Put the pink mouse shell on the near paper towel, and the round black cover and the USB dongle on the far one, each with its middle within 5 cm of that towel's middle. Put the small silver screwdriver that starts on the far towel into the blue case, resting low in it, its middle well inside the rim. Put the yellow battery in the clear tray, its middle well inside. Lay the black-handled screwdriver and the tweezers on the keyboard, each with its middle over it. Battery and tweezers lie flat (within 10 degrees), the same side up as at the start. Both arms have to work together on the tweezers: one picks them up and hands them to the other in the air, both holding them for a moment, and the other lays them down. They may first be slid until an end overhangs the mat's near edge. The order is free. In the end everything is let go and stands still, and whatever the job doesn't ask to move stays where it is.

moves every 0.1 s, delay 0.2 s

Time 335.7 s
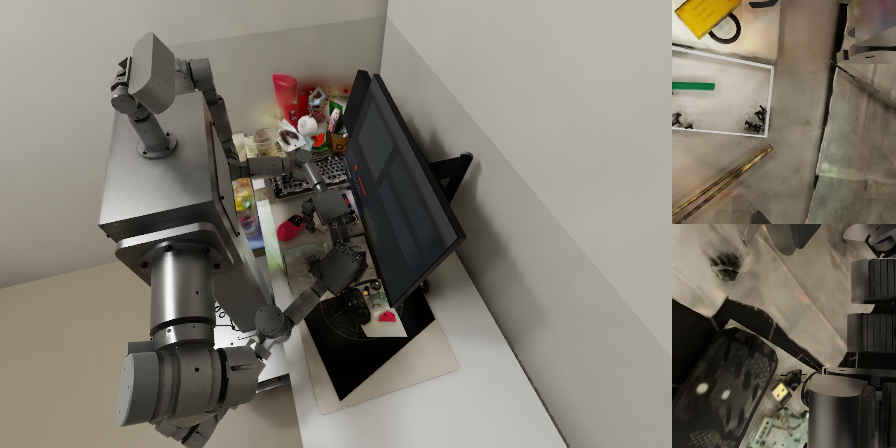C555 R508728366513596526407521471030e427699263 L494734401475596491577514438100e412697449

L499500504
L499500503500499500500
L499500502
L499500502
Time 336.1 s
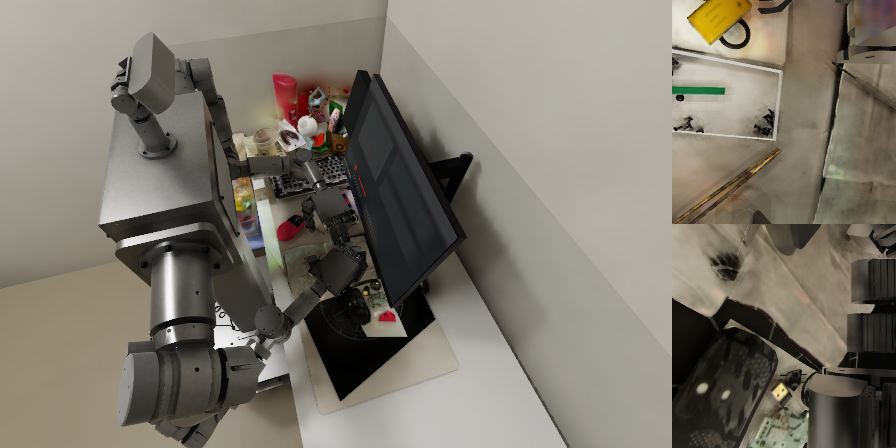C555 R508728366513596526407521471030e427699263 L494734402475597491578514439100e412698449

L499500503
L499500502500499500500
L499501502
L499501502
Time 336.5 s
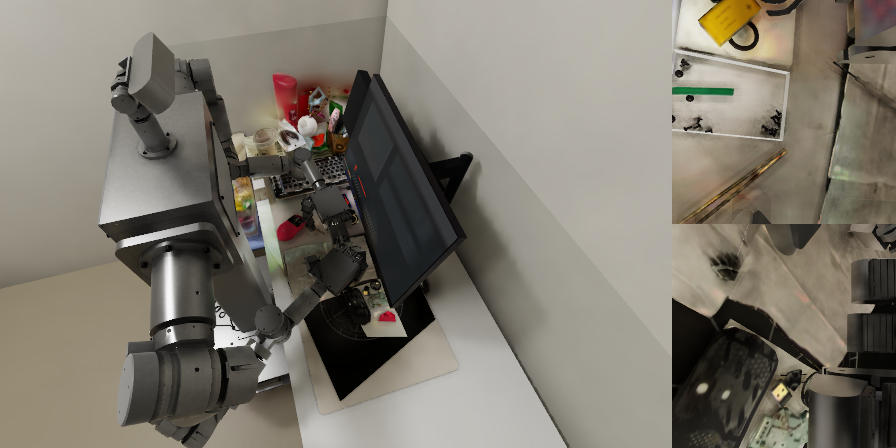C555 R508728366513596526407521471030e427699263 L494734403476597491578514439100e411698450

L499500502
L499500502
L499500502500499500500
L500500503
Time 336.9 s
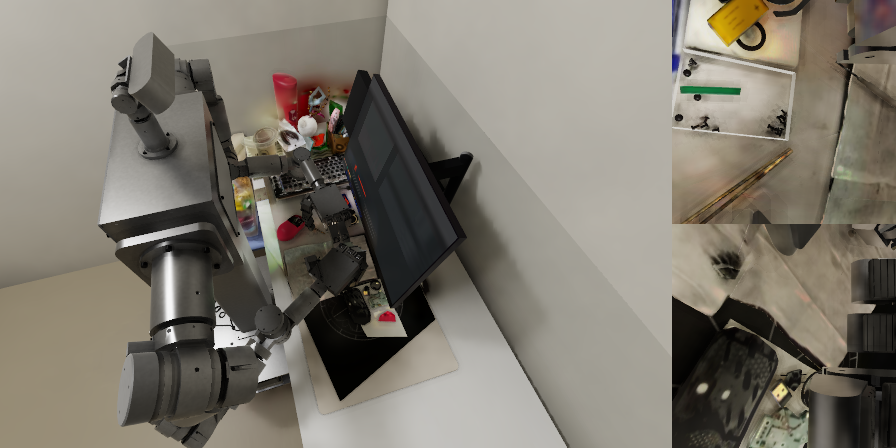C555 R508728366513596526407521471030e427699263 L494734404476597491579514440100e411698450

L499501502
L499500502
hold
hold
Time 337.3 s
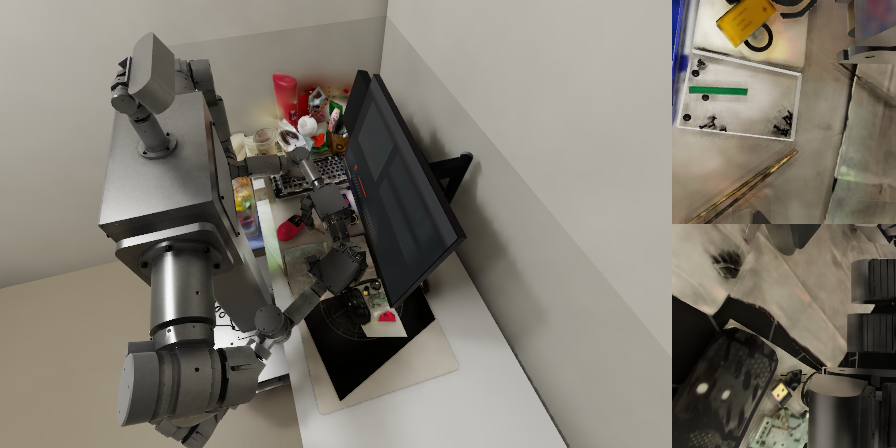C555 R508728366513596526407521471030e427699263 L493734405476597491579514440100e410698450

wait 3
L500496504500499500500
L500491508500498501500
L500490508500498501500
L500494509499498501500
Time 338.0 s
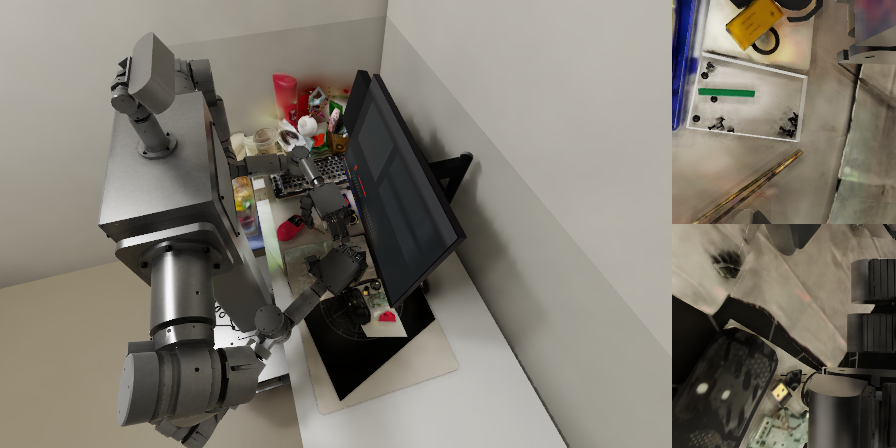C555 R508728366513596526407521471030e427699263 L493734406475596491580515441099e409698450

L499498512499497501500
L499500514499496501500
L500500514499497502500
L500500514499497502500
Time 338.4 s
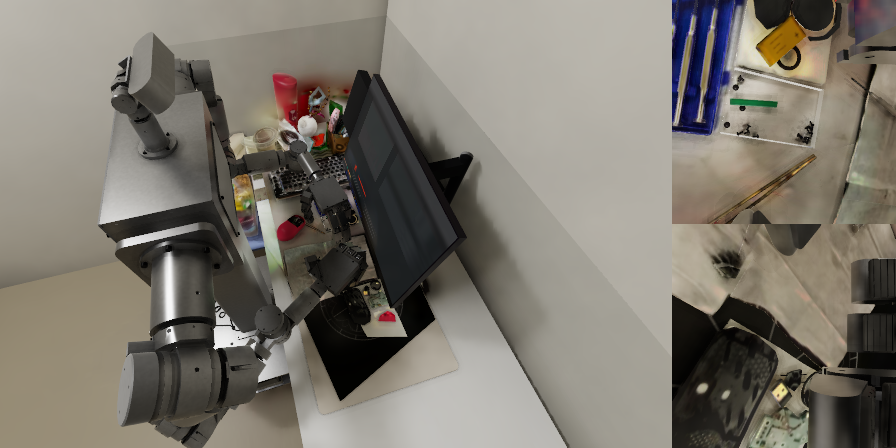C555 R508728366513596526407521471030e427699263 L493732411474596489582516445099e408699452

L500499513499497501500
L499499509
L500504508499498501500
L500509509
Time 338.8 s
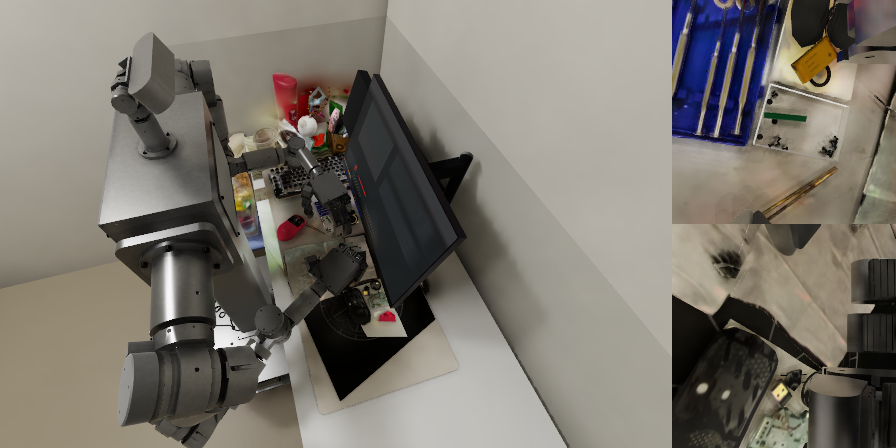C555 R508728366513596526407521471030e427699263 L493732417472595487584517448099e407700454

L500507506500498501500
R501501506499501499500 L500502502
R502502512497503498500 L500501500
R502502514497504498500 L500501500
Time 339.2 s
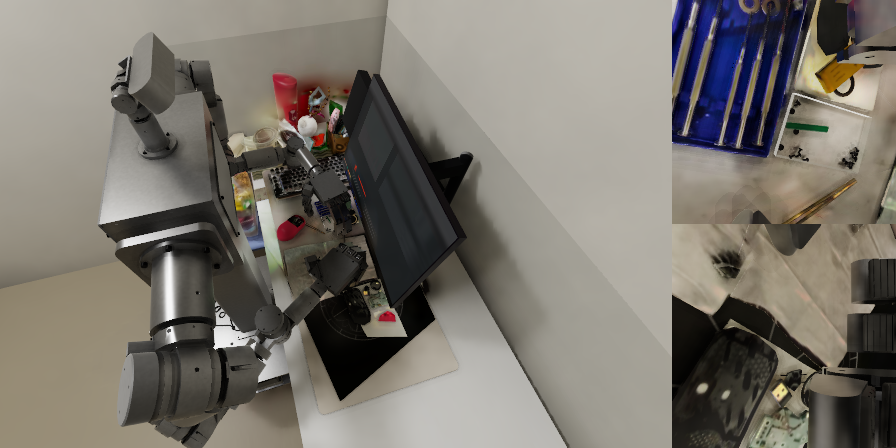C555 R508728367513596525407521471030e426699264 L493734420471595485585518450099e407700455

R500503514498504499500 L500501500
R502503513497504499500 L500501500
R502503514497503499500 L500501500
R501503512498503499500 L500501500
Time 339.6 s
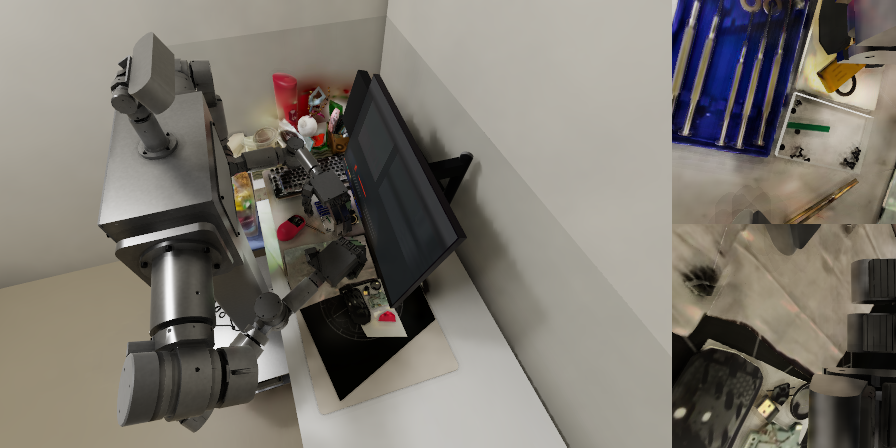C555 R509729372518596520406522474030e423699273 L493735420471595485585518450099e407700455

R502502511497503499500 L500501499
R502502512497503498500 L500501499
R501502513498503499500e503499514 L501501500
R501502511498503499500
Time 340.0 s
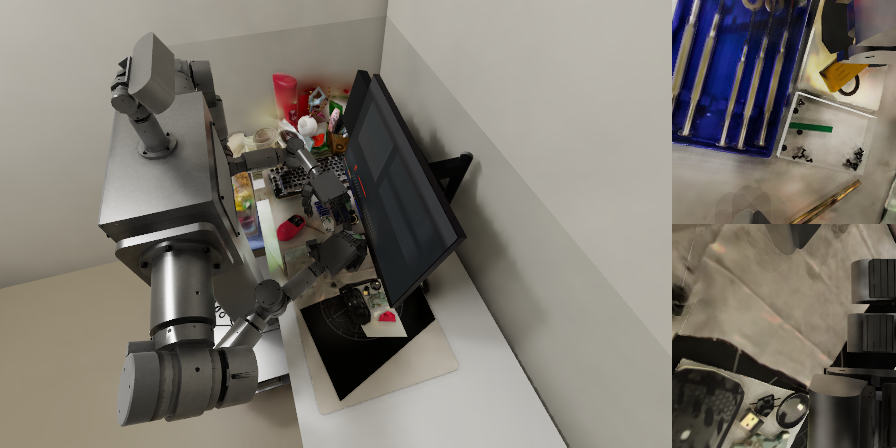C555 R509730378520597515405523478030e422697281 L493735420471595485585518450099e407700455

R501501510498503499500 L500501500
R502501508498502499500
R501502507499502499500
R501502507499502499500 L500501500
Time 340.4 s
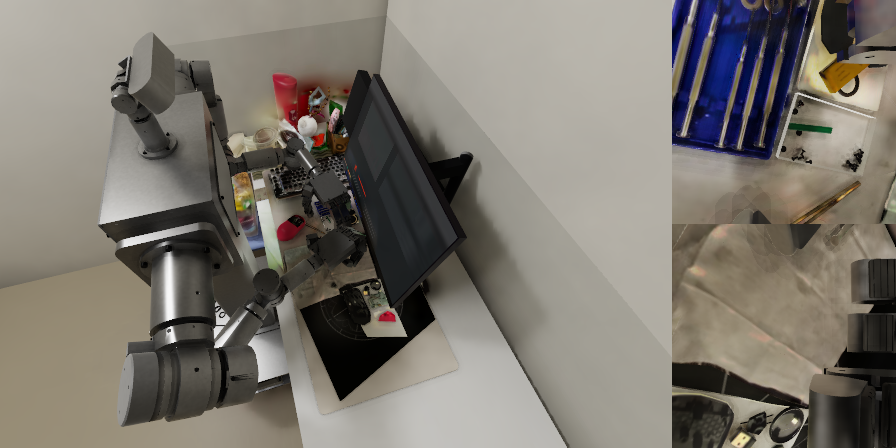C555 R509732382522597510405523481030e423697286 L493735420471595485585518450099e407700455

R501501506498502499500e499497510
R501501505e498497510
R501501504499501499500 L500501500
R501501504
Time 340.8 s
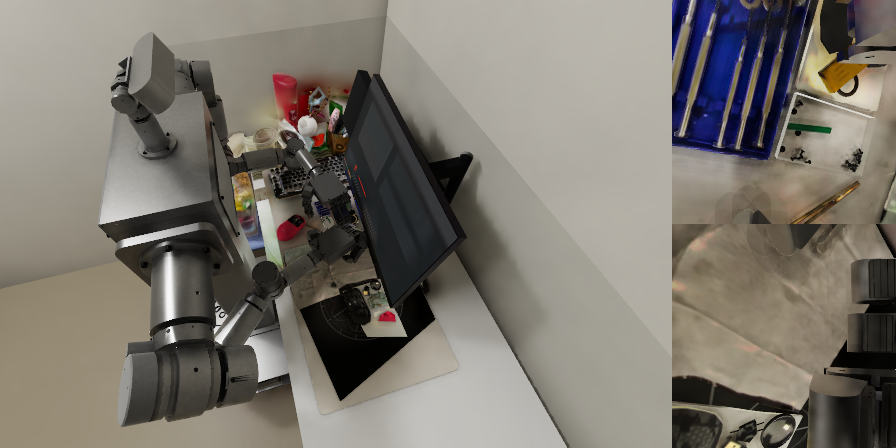C555 R510732385524597508405525482030e424697290 L493735420471595485585518450099e407700454

R501502504500502500500
R501502503
R502501502499501500500
R501501502
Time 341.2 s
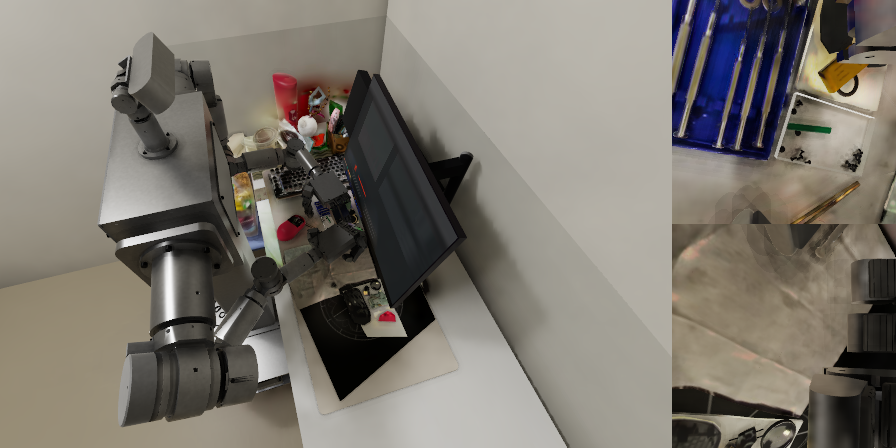C555 R510733386524597506404525484030e425696292 L493735420471595485585518450099e407700454

R500502503500501500500
R501502502
R502501501500502500500
R501501502
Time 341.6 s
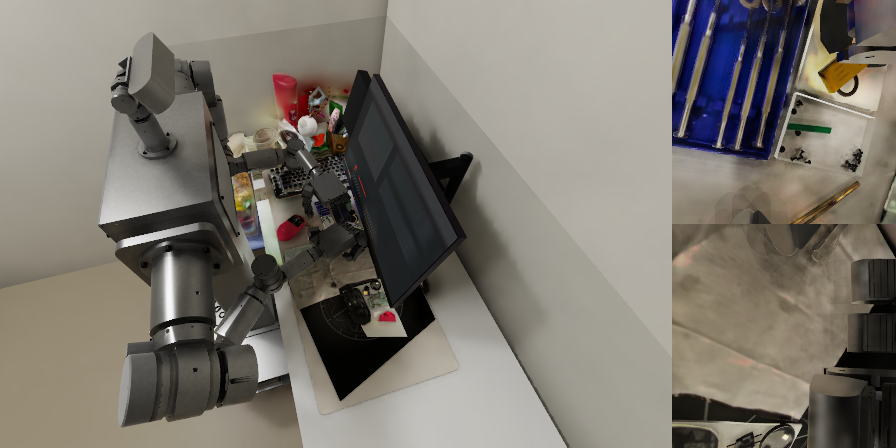C555 R511734387524597505404525485030e425696293 L493735420471595485585518450099e407700454

R500501502
R501501502
R501502502500501499500
R501501501
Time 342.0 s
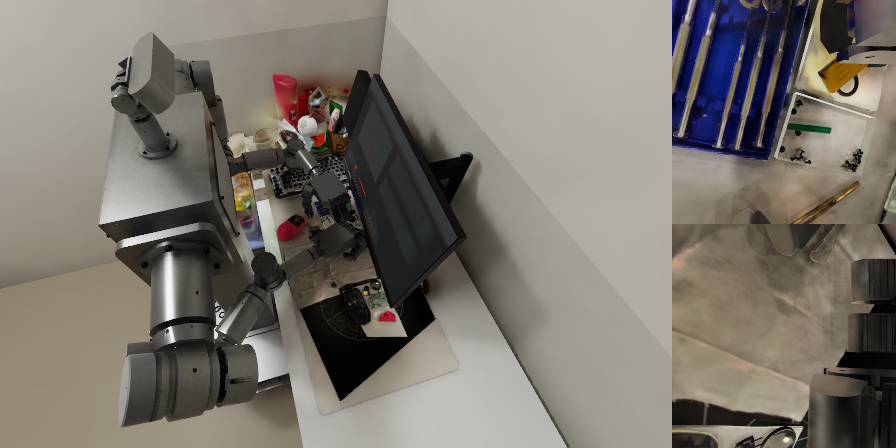C555 R511735388524597505404525487030e426696294 L493735420471595485585518450099e407700454

R501501501499501500500
R501501502
R501501502
R500501501500501500500
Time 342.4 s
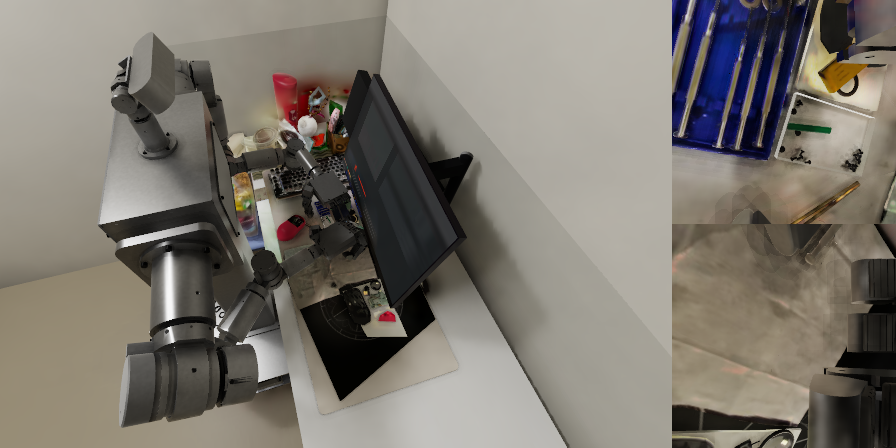C555 R511735389525597505404525488030e427696295 L493735420471595485585518450099e407700454

hold
hold
hold
hold
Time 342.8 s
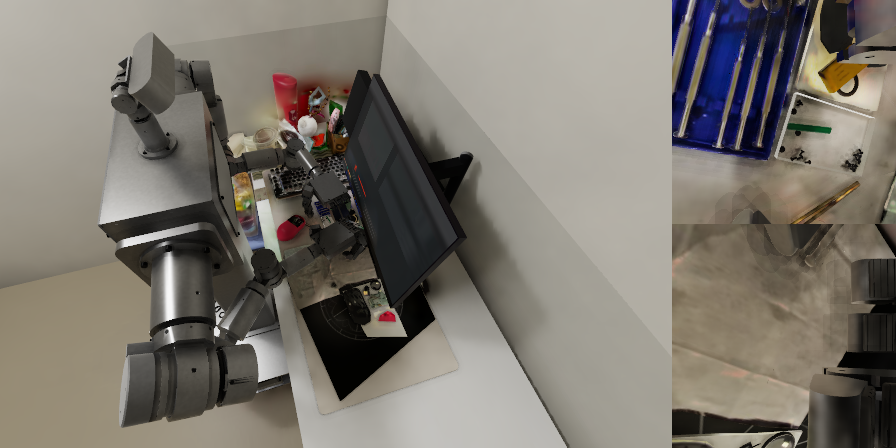C555 R511735389525597504404525489030e428696295 L493735420471595485585518450099e407700454

R495497498503496501500
R491494496507492502500
R492495495506492502500
R491495495505492502500
R490494495507491503500
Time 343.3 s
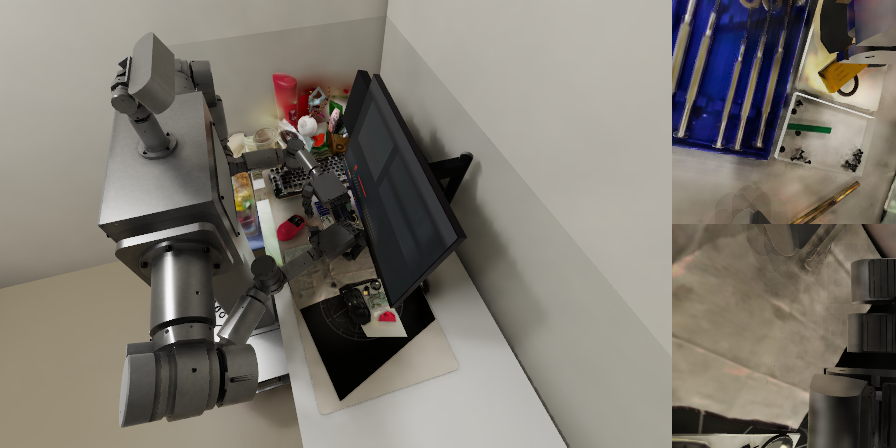C555 R510733388523597512404524484030e428697290 L493735420471595485585518450099e407700454

R491495496506492502500
R496498497502496500500
Re497499500
Re496498503
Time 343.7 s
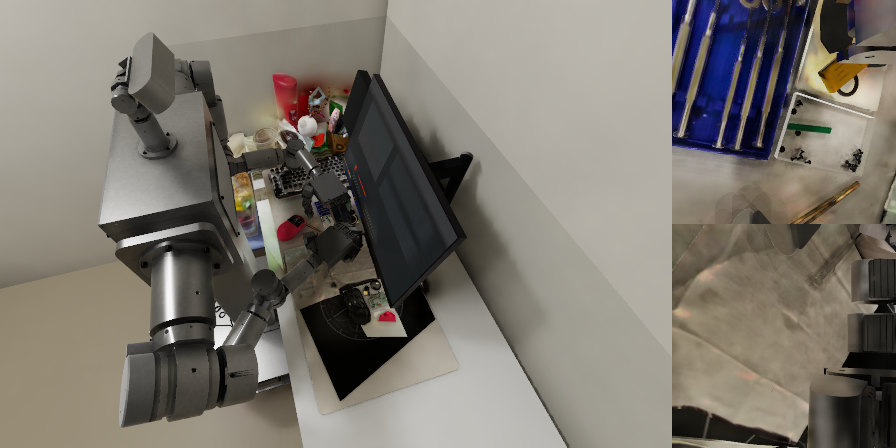C555 R506732387518596522406523476030e429700282 L493735420471595485585518450099e407700454

hold
hold
hold
L499499499502501500500
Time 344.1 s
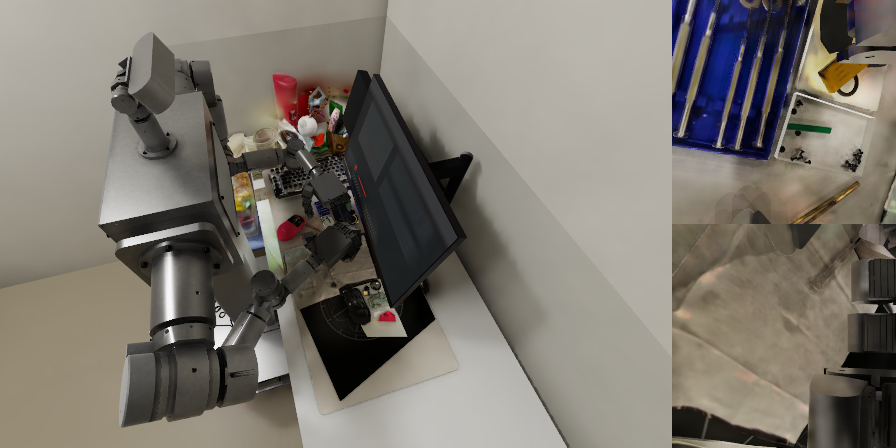C555 R506731387518596522406523475030e429700281 L493735420471595485585518450099e407700454

L498497498503501500500
L498498499503500500500
L498500499
L497501498501500499500
L498500499
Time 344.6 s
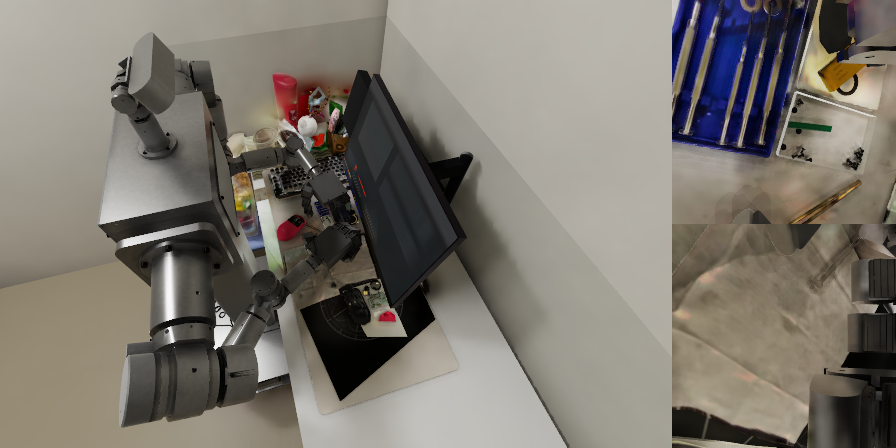C555 R506731387518596522406523475030e429700281 L493735420471595488585519451099e406700454

L499501499
L500502500
L500502500
L500502500
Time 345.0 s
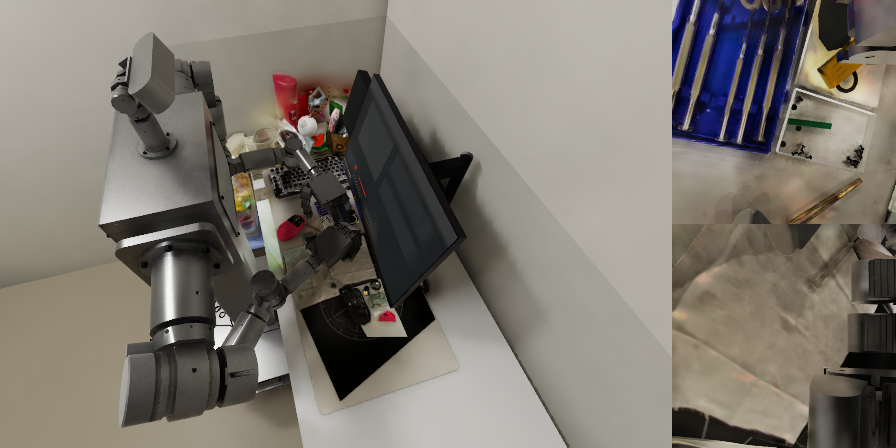C555 R506731387518596522406523475030e429700281 L492735419473596489585519451099e405700454

L500502500
L499503500
L499504500
L499503500
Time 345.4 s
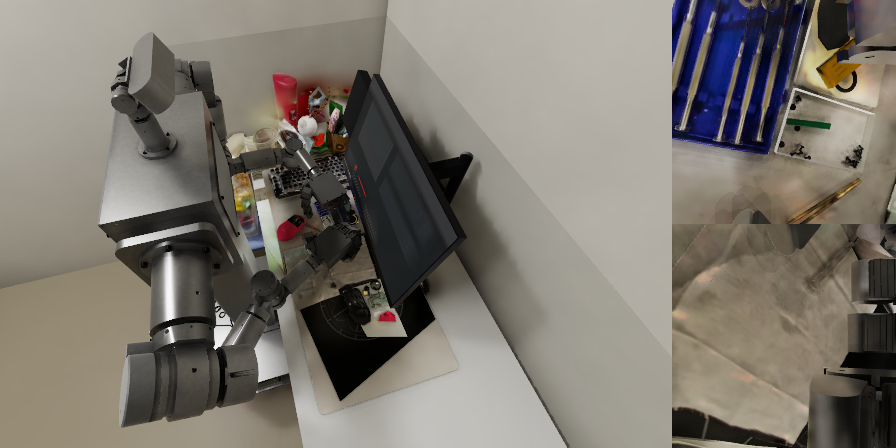C555 R506731387518596522406523475030e429700281 L492735419473595488585518451099e405700454

L499502500
L499502501
L500502501
L500502500
L499502500
L499502500
L499502501
L499502501
L499502500
L499502500
L499502501
L499502501
L499502500
L499499500502501500500
L499496501502501499500
L499498502
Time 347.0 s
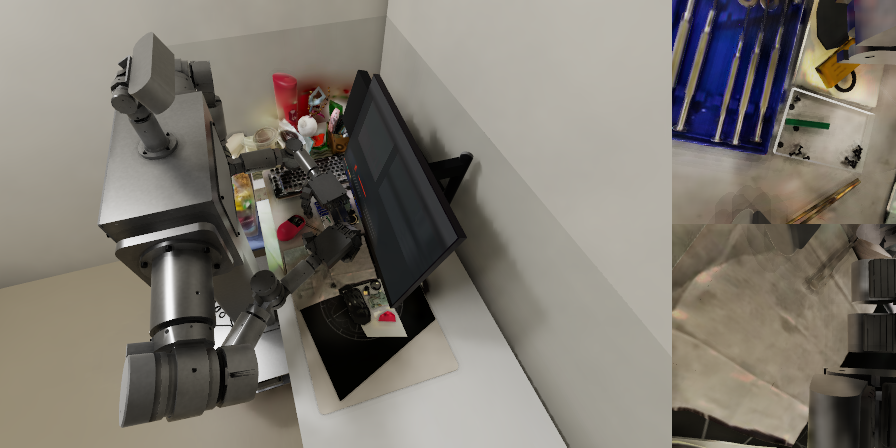C555 R506731387518596522406523475030e429700281 L492735419473596489585518451099e405700454

L500500503
L500500503
L500500503500501500500
L500500503
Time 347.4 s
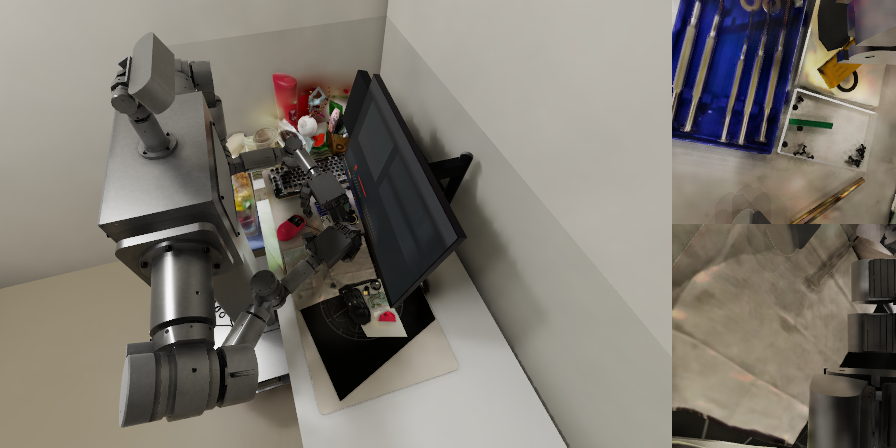C555 R506731387518596522406523475030e429700281 L492735420473596490585518450100e405700454

L501500503
L501500502
L500500502500501500500
L500500502
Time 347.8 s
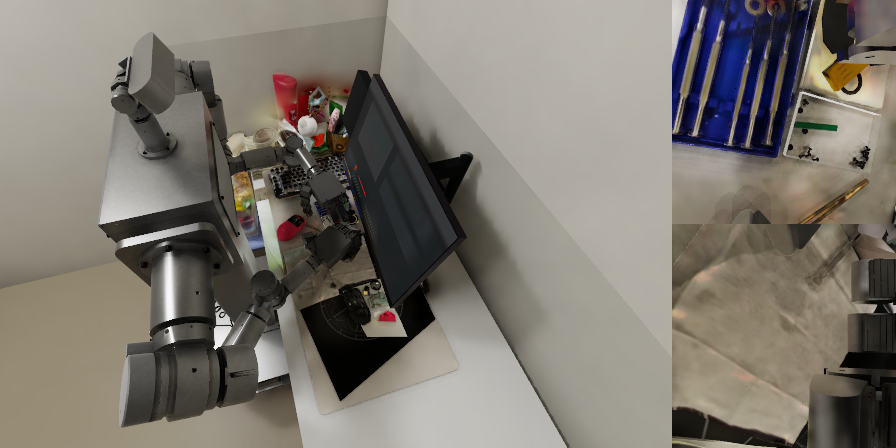C555 R506731387518596522406523475030e429700281 L492735421473596490584519449100e406700455

L501500502500501500500
L500501502
L500501503500501499500
L501501503
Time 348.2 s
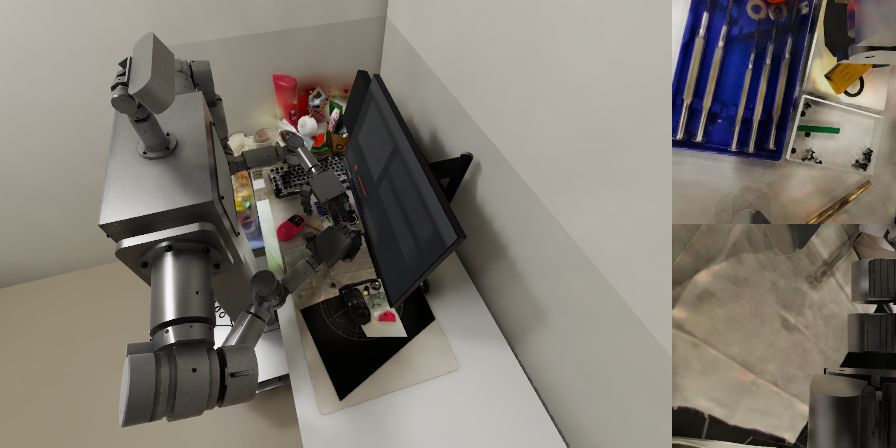C555 R506731387518596522406523475030e429700281 L492735421473596491583519448100e407700456

L501501502500501500500
L500501502
L500501503500501500500
L501501503500502500500
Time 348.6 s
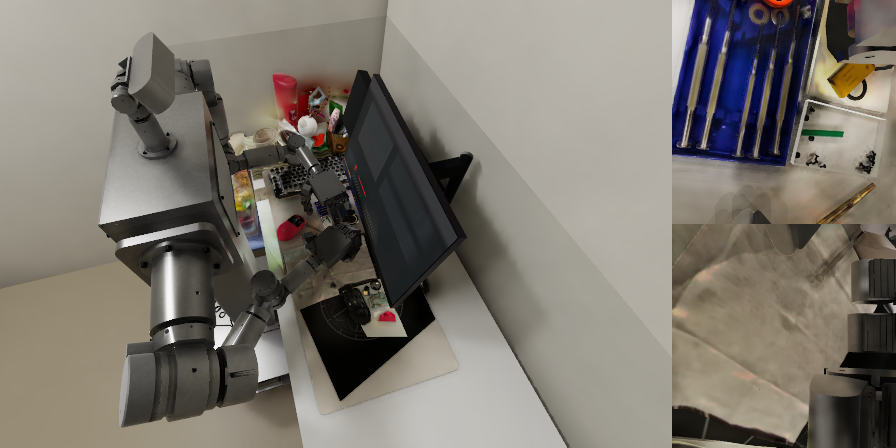C555 R506731387518596522406523475030e429700281 L492735422473596491583518447100e407700457

hold
hold
hold
hold
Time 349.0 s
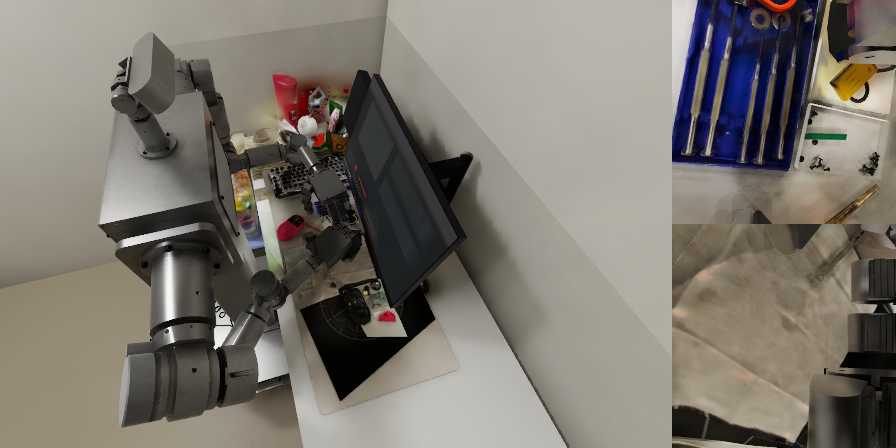C555 R506731387518596522406523475030e429700281 L492736423473596491582518445100e409700459

L500501500
L500502500501500499500
L500503500
L500503501
L500502501
hold
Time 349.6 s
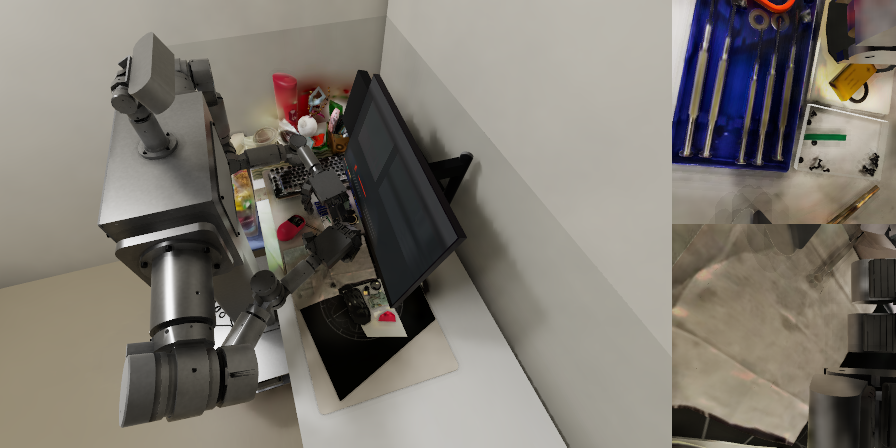C555 R506731387518596522406523475030e429700281 L492736423474596491582517445100e409700458

hold
L499502501
L499502501
hold
L500498500
L500495500
L500494501
L500493501
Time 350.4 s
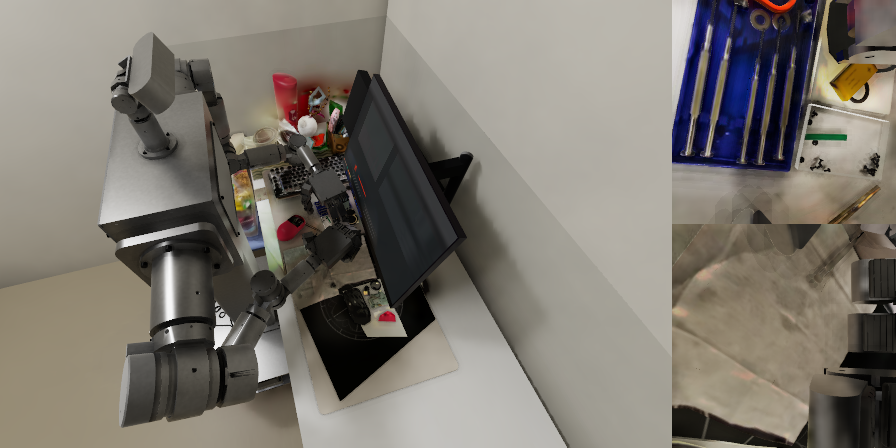C555 R506731387518596522406523475030e429700281 L492736423474596492582517445100e408700458

L500496502501502499500
L499499503501503499500
L499499503500503500500
L500499503
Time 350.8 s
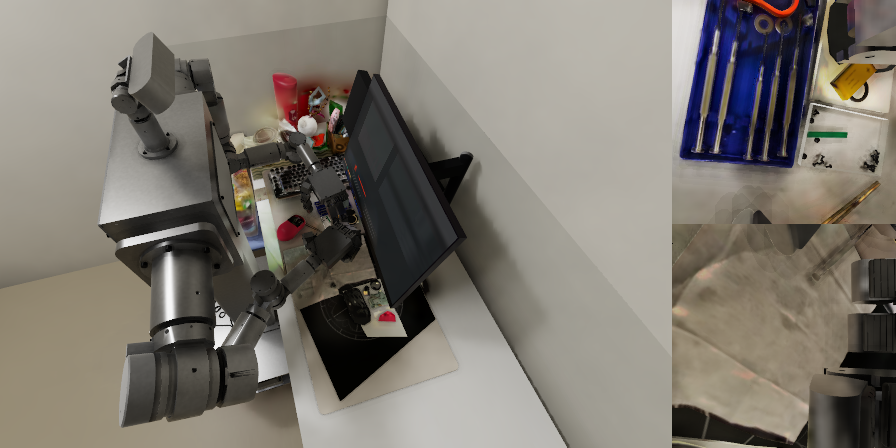C555 R506731387518596522406523475030e429700281 L492735424474596493581518445099e409700459

L500499503500502500500
L500501501
L500502500
L500502500
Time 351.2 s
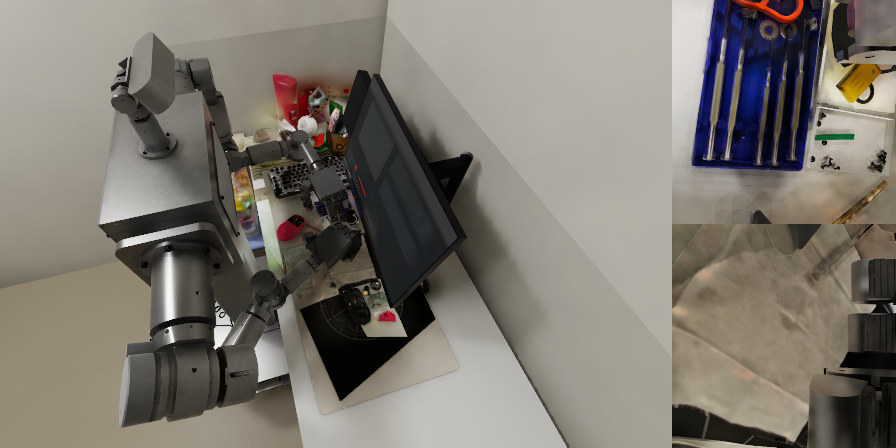C555 R506731387518596522406523475030e429700281 L491735425473596494579519442099e410700461

hold
L500501499
L500502500
L500502500
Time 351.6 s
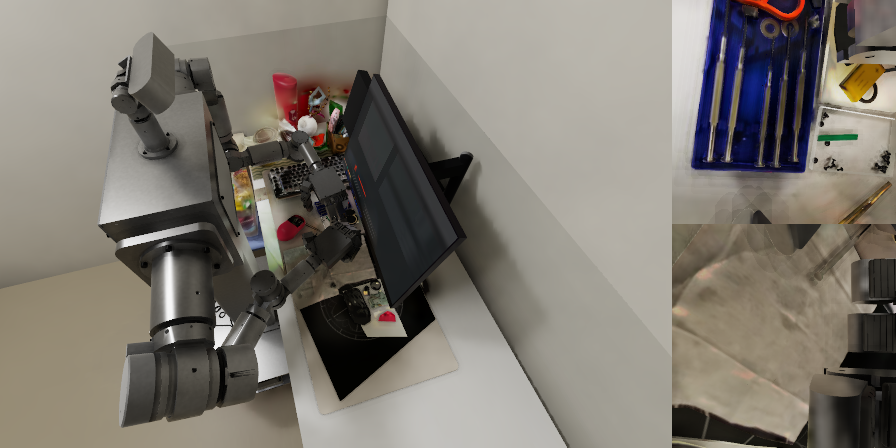C555 R506731387518596522406523475030e429700281 L491735425473596495579519442099e410700461

hold
L500501500
L500502500
L500503500
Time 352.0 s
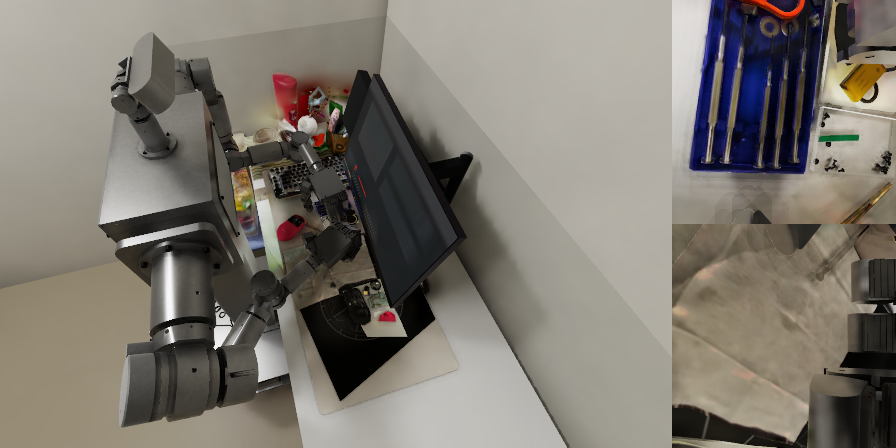C555 R506731387518596522406523475030e429700281 L491736425474596494579518442099e410699461

L501502500
hold
hold
hold
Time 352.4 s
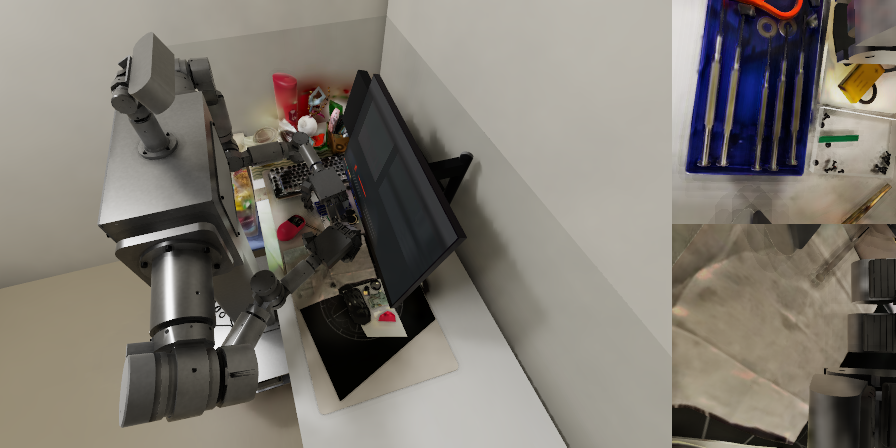C555 R506731387518596522406523475030e429700282 L492736425474596494579518442098e411699461

hold
R503502503498502499500
R505504505495503498500
R506504505495503498500
R505503505496503499500
R505503504497503499500
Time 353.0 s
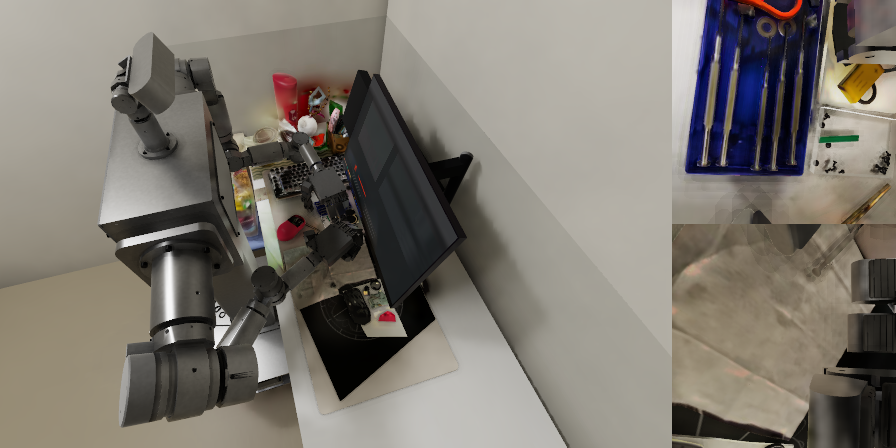C555 R507732388520596518406524476030e428699285 L492736425474596494579518442098e411699461

R504503504497502499500
R503502503497501499500
R502502503499502499500
R502503502499502499500
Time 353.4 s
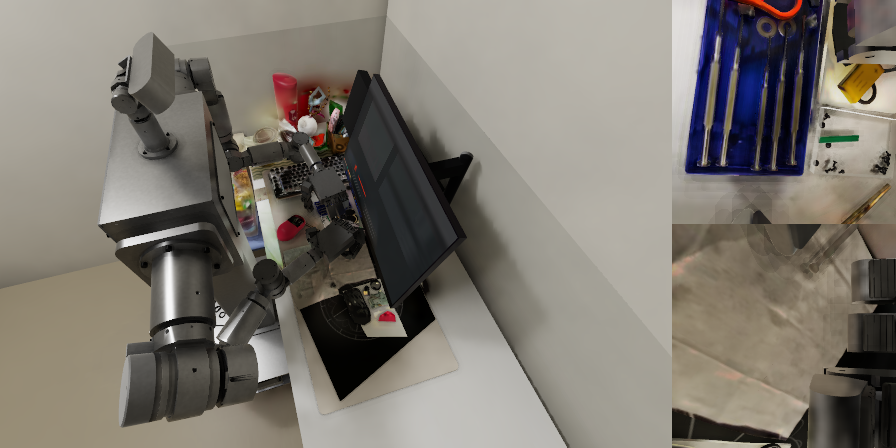C555 R509734389522597512405524478030e427697290 L492736425474596494579518442098e411699461

R503503501498502499500
R502503501
R502502502499502500500
R501502502
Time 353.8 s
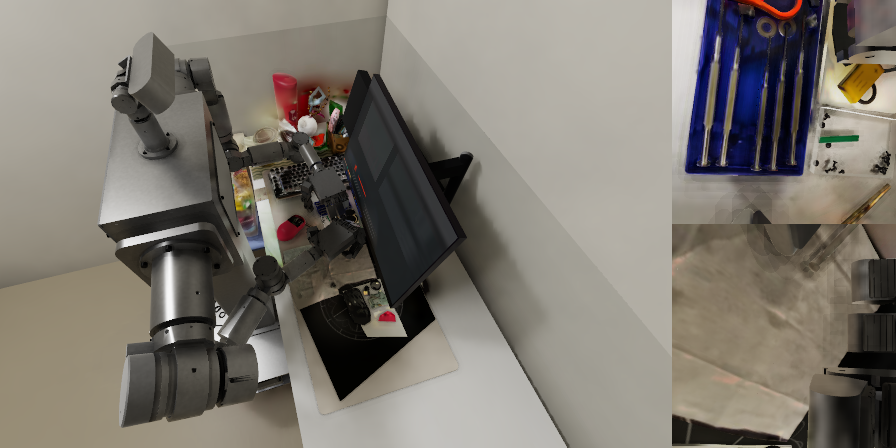C555 R510735390523597509405525480030e428697292 L492736425474596494579518442098e411699461

R501502502499502499500
R501502501
R502502501
hold
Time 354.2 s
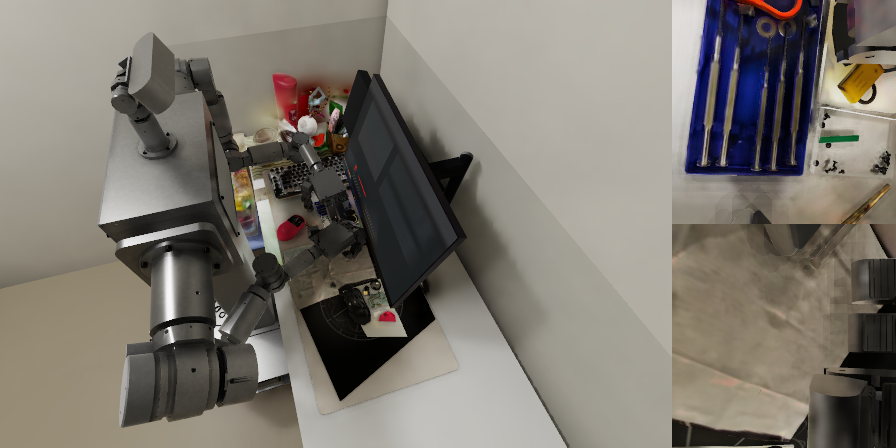C555 R510736390524597506405525482030e428696294 L492736425474596494579518442098e411699461

R501501500499501500495
R500502500499502500495
hold
R500502501
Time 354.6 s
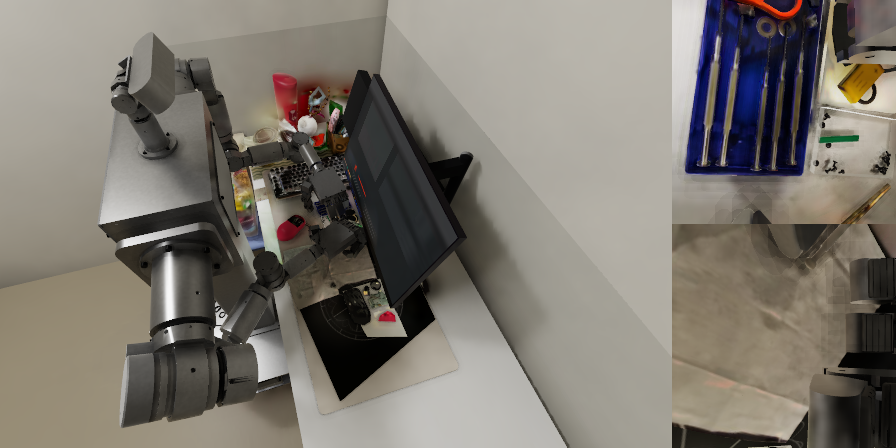C555 R511737391525597506405525483025e429696295 L492736425474596494579518442098e411699461

R501502501500501500500
R501502500
R500503500500502500500
R500502500
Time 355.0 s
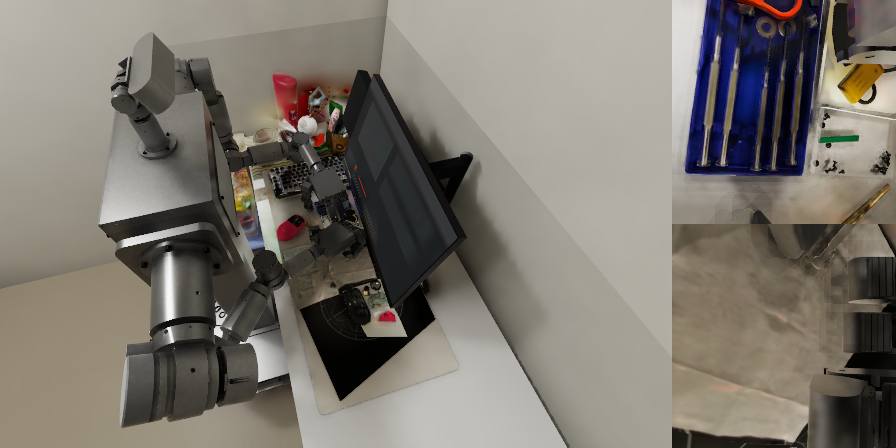C555 R511738391525597505404525485024e429696296 L492736425474596494579518442098e411699461

R500501500
hold
hold
hold
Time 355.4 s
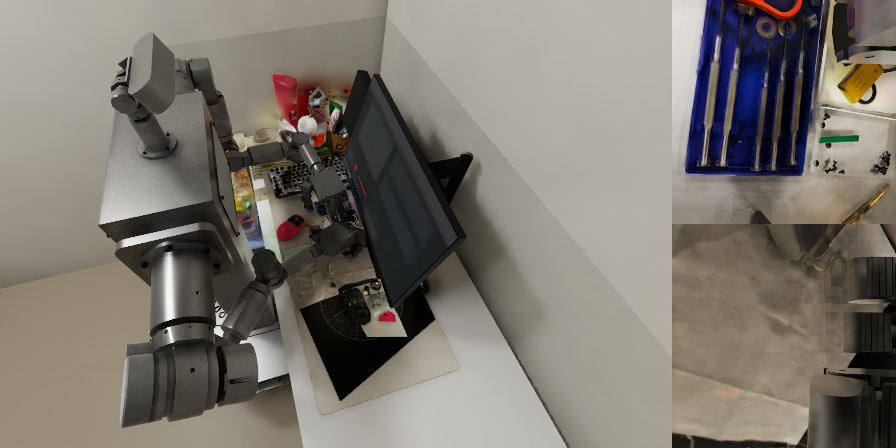C555 R511738391525597505404525486024e430696296 L492736425474596494579518442098e411699461

hold
R501502501
R501503501499501500500
R501502501
R500502500499500500495
R500503500499500500495
R500503500
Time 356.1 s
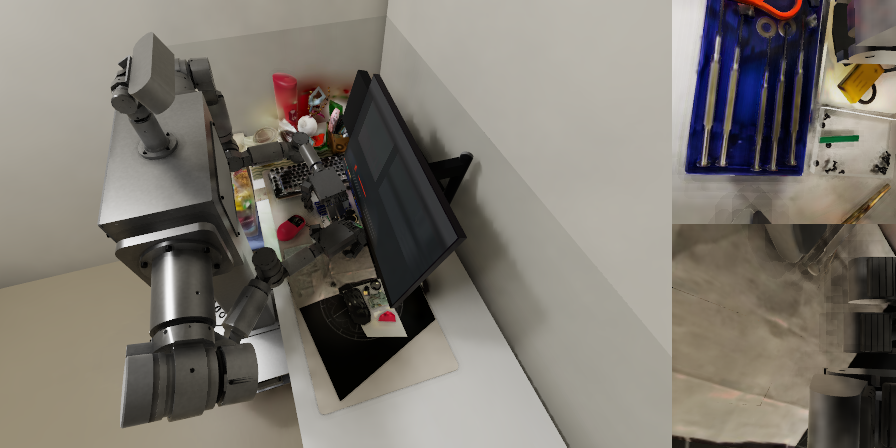C555 R511738392525597504404525487023e431696298 L492736425474596494579518442098e411699461

R500502500
R500502500
R500503500
R500502500e505502497
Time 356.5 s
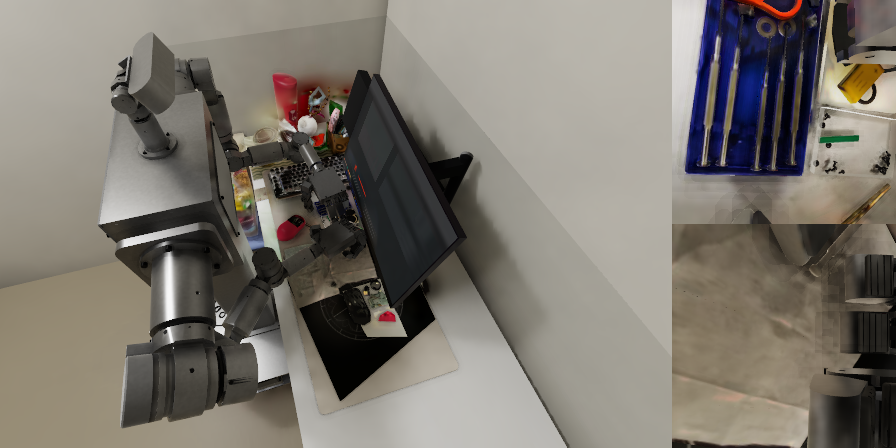C555 R512739392525597504404525487017e431696298 L492736425474596494579518442098e411699461

R500502500500500500495
R500503500500500500495
R500503499500500500494
R500502500
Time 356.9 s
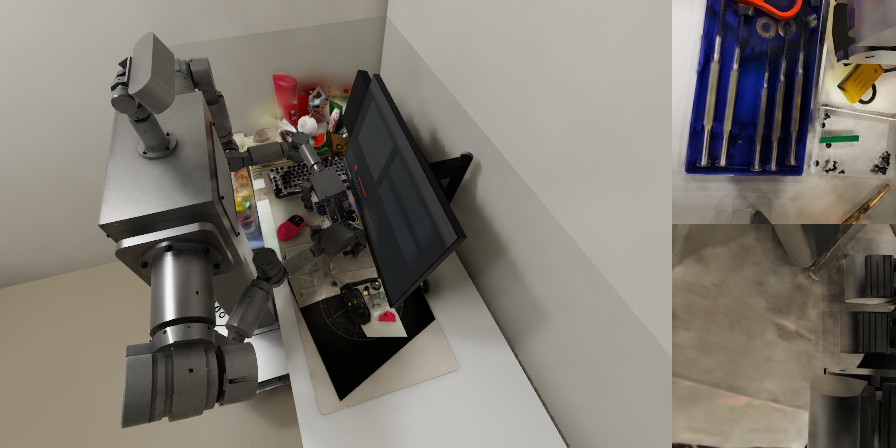C555 R512740392525597504404525487013e433697297 L492736425474596494579518442098e411699461

R500503500
R500503500
hold
R500501500500500500495
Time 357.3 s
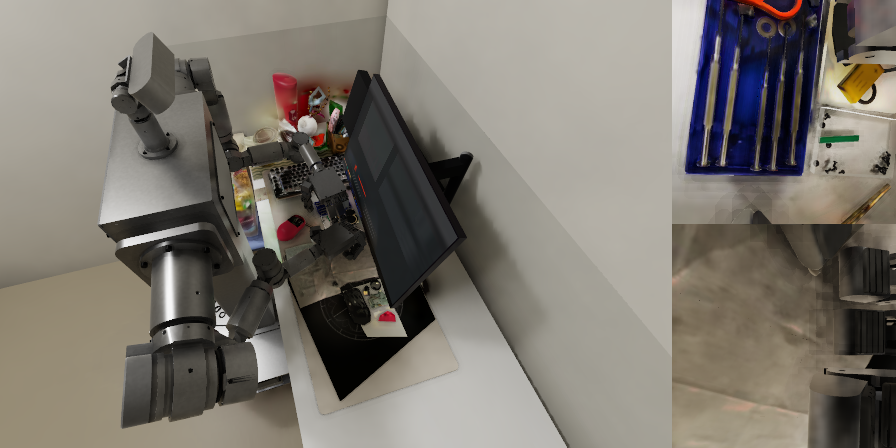C555 R512741392525597504404525487004e434697297 L492736425474596494579518442098e411699461

R499502500500500500495
hold
hold
hold
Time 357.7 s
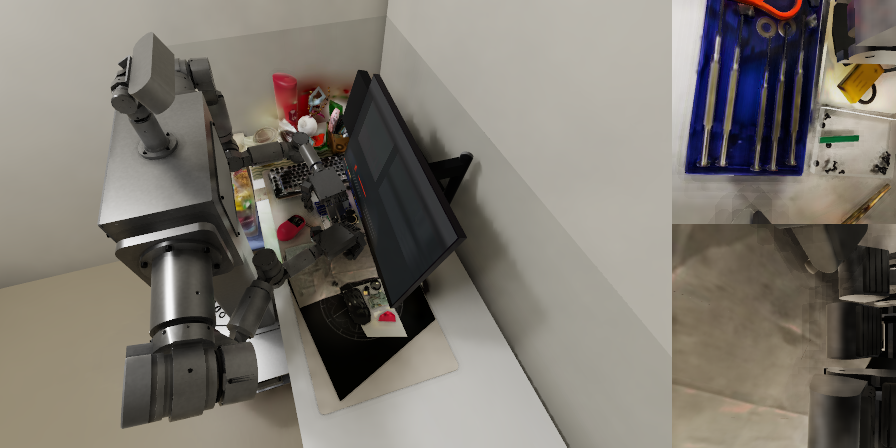C555 R512741392525597504404526488000e434697297 L492736425474596494579518442098e411699461

R500501499500500500505
hold
hold
hold
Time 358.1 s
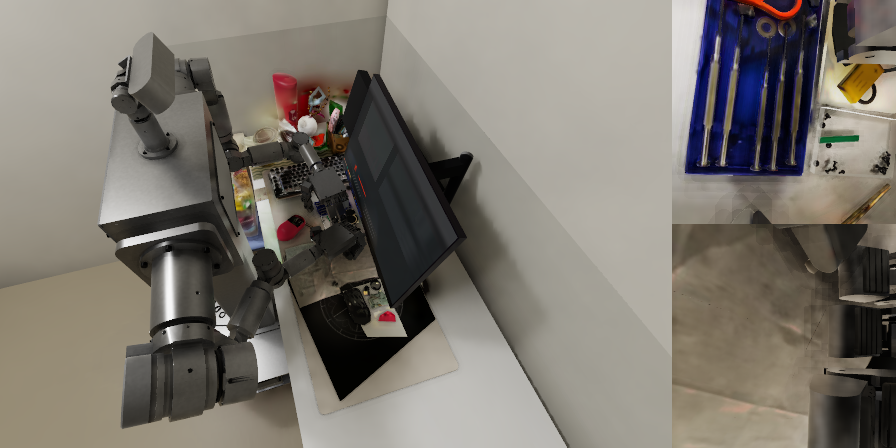C555 R512741392525597505404526488000e434697297 L492736425474596494579518442098e411699461

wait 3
R500495500
R500489500
R499490498500500501515
R498492496500500502515
